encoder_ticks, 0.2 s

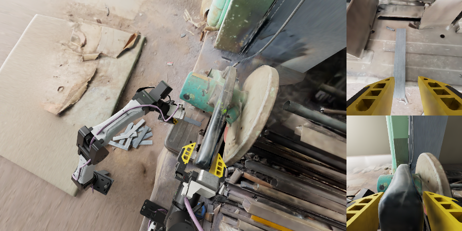R joints -2 56 68 -14 -2 1, 337 -205 579, 100 0 -2, 0 -100 -1, 62. L joints -20 135 119 -53 39 57, 466 -75 245, 6 -68 -73, -100 -10 1, 37. Camera 302 -130 981, 22 10 -97, 42 -91 0
2030,2680,2823,1893,2028,2054,62,1826,3579,3398,1449,2489,2695,37

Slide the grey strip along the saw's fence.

2034,2680,2839,1903,2032,2052,62,1875,3525,3235,1663,2641,2676,38
